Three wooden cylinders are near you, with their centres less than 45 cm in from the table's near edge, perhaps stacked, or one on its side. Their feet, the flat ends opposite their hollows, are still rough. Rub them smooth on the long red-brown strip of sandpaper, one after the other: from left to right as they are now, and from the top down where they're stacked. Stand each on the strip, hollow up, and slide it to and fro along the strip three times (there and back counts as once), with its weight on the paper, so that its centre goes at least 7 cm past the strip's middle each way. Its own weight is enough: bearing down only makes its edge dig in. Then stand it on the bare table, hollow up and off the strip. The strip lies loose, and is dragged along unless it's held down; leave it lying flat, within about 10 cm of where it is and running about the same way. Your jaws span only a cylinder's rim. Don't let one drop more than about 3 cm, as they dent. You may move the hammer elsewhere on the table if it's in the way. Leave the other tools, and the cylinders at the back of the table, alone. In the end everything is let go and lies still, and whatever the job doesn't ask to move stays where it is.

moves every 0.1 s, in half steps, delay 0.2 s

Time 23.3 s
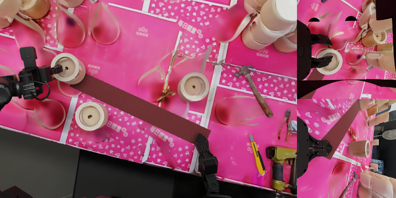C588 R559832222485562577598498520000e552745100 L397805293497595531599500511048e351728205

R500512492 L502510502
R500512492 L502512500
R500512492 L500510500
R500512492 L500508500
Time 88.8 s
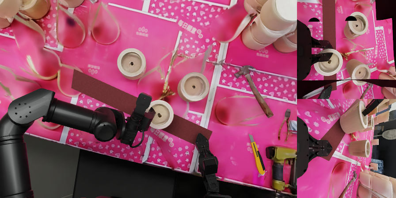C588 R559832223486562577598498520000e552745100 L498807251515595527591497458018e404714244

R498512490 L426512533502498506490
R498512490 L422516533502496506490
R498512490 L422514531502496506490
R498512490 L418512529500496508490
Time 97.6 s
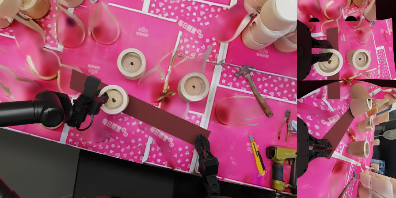C588 R558828222485564575598499520026e552743098 L450804265511595528590502457017e367700231

R504482508500500500510 L502482476502506496490
R504484508 L504484480502506496490
R504484512 L504488478500506494490
R504482514 L502488478500506494490
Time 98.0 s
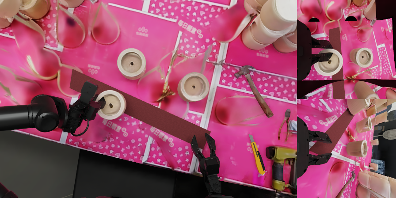C588 R559825223485564575598499520046e553742098 L448803260513595527589502454017e363699228

R504480520 L502490474500506496490
R506478522 L504490474500508496490
R506478522 L502490474500508496490
R506478522 L500490474500506496490
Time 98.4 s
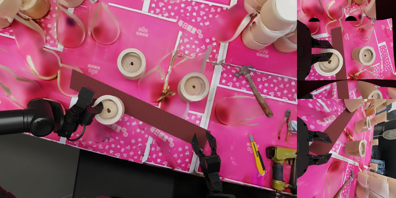C588 R559822226485564575598500520047e554743099 L446803255515595526587500450017e359700224

R504478522 L500490474500506496490
R506478522 L502490474500506496490
R506476524 L504490476500506496490
R506476526 L502492476500508496490
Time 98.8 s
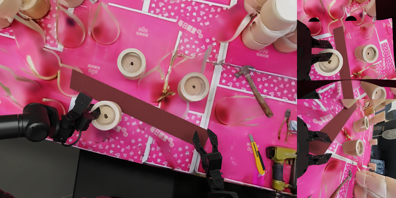C588 R559819229485564575598500520047e556743100 L444803250516595525585500447017e356700221

R506474526 L500492474500508496490
R506474526 L500492474500506496490
R506474526 L502490472500506496490
R506474526 L502490472500506496490
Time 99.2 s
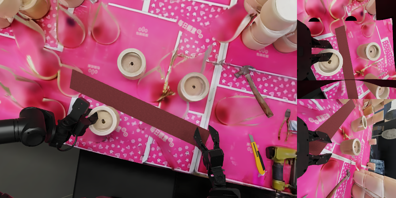C588 R560815233485564575598500520047e558744102 L441803245518595524583499444017e353701217

R506474526 L502490474498508496490
R504480520 L506492484498506496490
R504480520 L508494492
R504480522 L506496492
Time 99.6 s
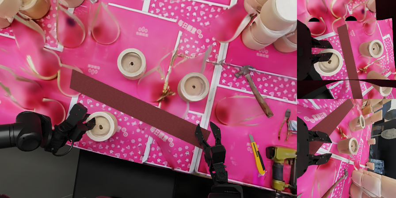C588 R561811237485564575598500520047e560746105 L439803239519596522580498440017e349702213

R506474526 L506498488500504496490
R506474524 L506498486
R506476522 L508498488
R504480520 L508498488
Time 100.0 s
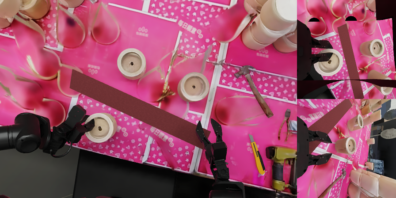C588 R561808240485564575598500520047e561747107 L438803238520595523580498440017e348702211

R504482520 L508498490
R504482518 L508496492500504496490
R504482516 L508496492
R504484514 L508498494
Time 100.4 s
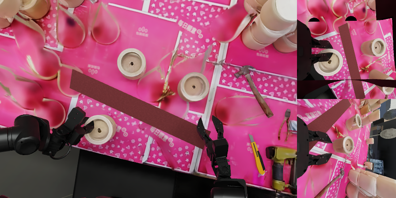C588 R562805243485564575598500520047e562749110 L438804237520595522579498439017e348703210

R504486514 L510498496
R504488512 L512500496
R504488512 L512500498
R504488512 L510500498
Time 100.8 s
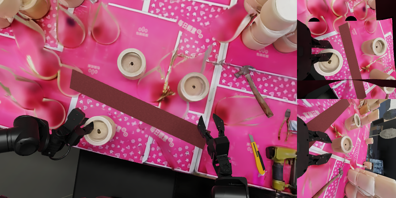C588 R562803245485564575598500520047e563749112 L437805236521595522579497438017e347704210

R504488512 L510498498
R502488510 L510498500
R502488510 L510500500
R504488510 L510500498
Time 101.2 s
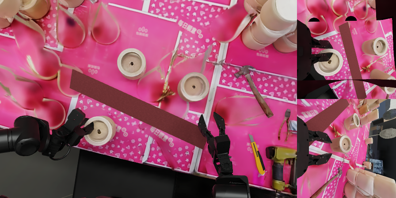C588 R562801247485564575598500520047e564750113 L437806235521595522579497438017e347704210

R504490510 L512498498
R502490510 L512498498
R502490510 L512498500
R502492506 L510500498
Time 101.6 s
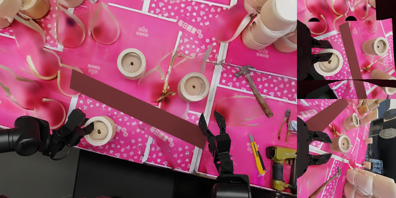C588 R563800248485564575598500520047e565750114 L437807235520595522579497438017e348704210

R502494504 L512502500
R502496504 L512500500
R502498502 L510498498
R502498502 L508498498
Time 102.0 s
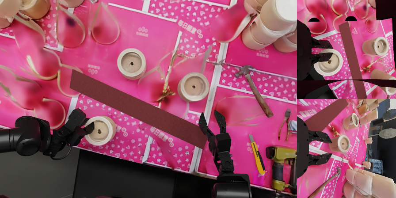C588 R563800249485564575598499520047e565751115 L438808236521595522579497438018e348704210

L508498498
L508496498
L508496498
L508498498
L508498498
L506498498
L506498498500502498532
L506498498500502498532
L502498498500500500527
L502498498500500500512
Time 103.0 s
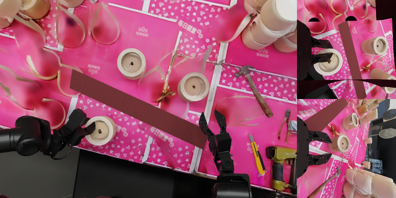C588 R563799249485564576598499520047e565751115 L439808236522595522578497438037e348704211

hold
hold
hold
hold
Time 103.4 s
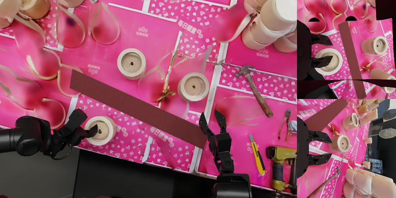C588 R563799249485564576598499520047e565751115 L439808235522595522578496438048e348704210

L500488500
L500476500
L500458506
L500446506
L492434530
L484426552
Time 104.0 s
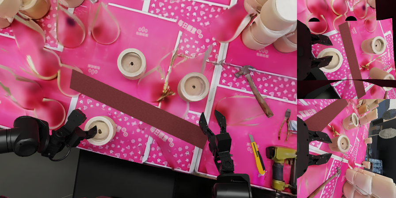C588 R563799249485564576598499520047e565751115 L439801234522595521578496438048e346703208

L488452546
L496482524
hold
hold
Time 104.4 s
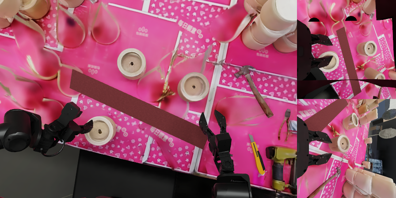C588 R563799249485564576598499520047e565751115 L437791241522595522578496437048e345700206

hold
L498504508500498500500e500502502
L498516528504492498500e502506504
L496532556508482496500e506512510
L491546576510476494500e508520514
L483558592514474494500e510528514
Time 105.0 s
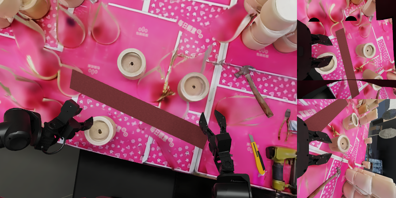C588 R563799249485564576598499520047e565751115 L436794247522594527582497443048e345702206

L475568598518472494500e512536516
L469576594522472492500e512544514
L463580584524474492500e512550510
L459580570524478494500e512554506
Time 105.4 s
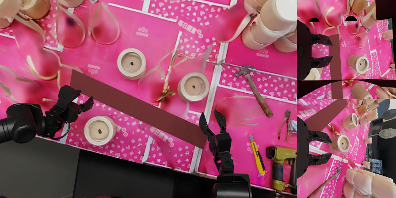C588 R563799249485564576598499520047e565751115 L433804267521588543590499457048e347707209

L460574552524484494500e512556500
L464568532522488492500e510556494
L468560514520492494500e510552488
L474550498518496494500e508548486
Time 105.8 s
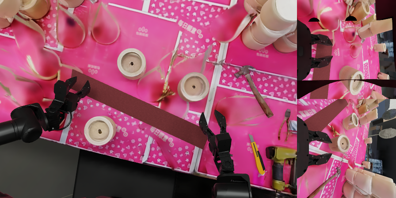C588 R563799249485564576598499520047e565751115 L425819283519574564596500471048e350719209

L484538490516498494500e506540486
L488530486510500496500e506530488
L494518488506500498500e502518492
L496506496e502508496
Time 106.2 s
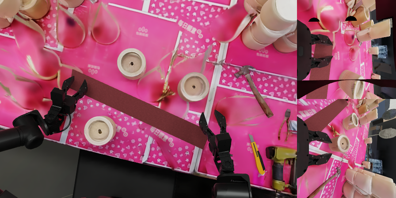C588 R563799249485564576598499520047e565751115 L421826283521565573596500473048e351726207

hold
hold
hold
hold
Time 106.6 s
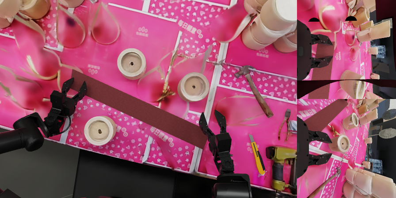C588 R563799249485564576598499520047e565751115 L421827282521564574596500473048e351728206

L502506500500500500460
L502510500500500500460
L500512498500500500461
L498508498500500500479
L500508498500500500493
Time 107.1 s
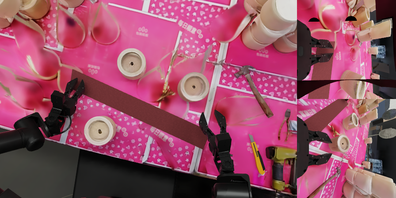C588 R563799249485564576598499520047e565751115 L421828282521564574596500473007e352729207

L502510498
L502514498
L500510498
L498508498
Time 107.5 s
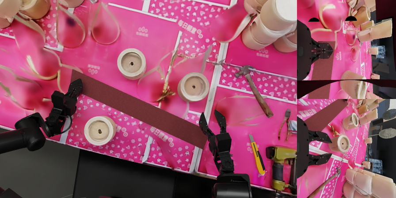C588 R563799249485564576598499520047e565751115 L421830283521564574596500473000e353730207

L500510498
L500510496
L500510496
L500512496
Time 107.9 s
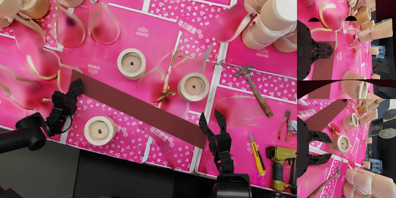C588 R563799249485564576598499520047e565751115 L421831283521564574596500473000e353731207

L500512496
L500512496
L498514496
L498514494
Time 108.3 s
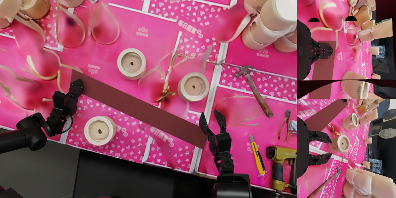C588 R563799249485564576598499520047e565751115 L421833283521563575596500473000e354732208

L500500500500500500500
hold
hold
hold
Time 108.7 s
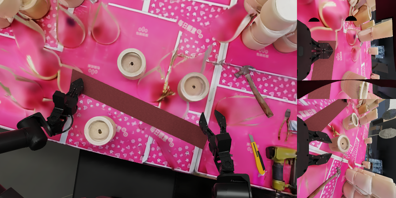C588 R563799249485564576598499520047e565751115 L421833284521562575596500473000e355733208

L500508498
L500512498
L500514498
L498514494
L496514492
L496514492
L496514492
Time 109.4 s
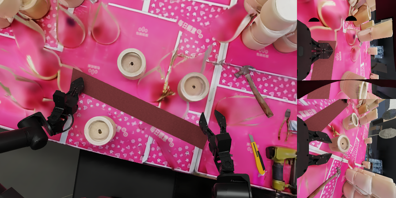C588 R563799249485564576598499520047e565751115 L422833285521562576596499473000e355733208

L496512492
L496512490
L496514490
L496514492
R494496508502496500500e504500504 L496512492
R480486526506484502500e522496518 L496512490
R464474546510470502500e544490536 L496514490
R454464556514456502500e560482552 L496514490
R450456554514446500500e573470563 L496512490
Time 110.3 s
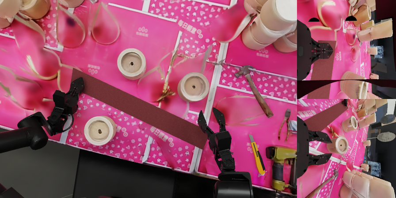C588 R560797252478561576596500528047e569750118 L422833285522561576596499473000e355733208

R460454542512440494500e579458573 L496512490
R470452528510436490500e579446575 L496514490
R492456512508438486500e573436573 L496514490
R514460496504442480500e563430567 L496512490
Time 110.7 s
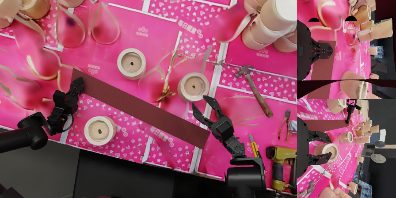C588 R549787261448554566576495565047e583743131 L422833285522561576596499473000e355733208

R530464484502450478500e550428556 L496512490
R540468482500458478500e540434546 L496514490
R540478482498468482500e526448534 L496514490
R528486490498482488500e514468520 L496512490
